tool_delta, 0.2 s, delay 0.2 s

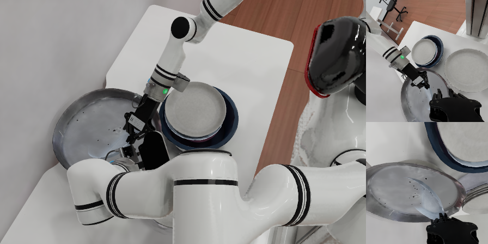R -140 859 459, -46 70 -55, 80 5 -60, 3. L -107 772 356, 6 83 55, 30 51 -81, 25. Camera 1023, 0 86 52, 100 0 0

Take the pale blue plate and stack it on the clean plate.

R484507448492487469497 L500500500500500500501
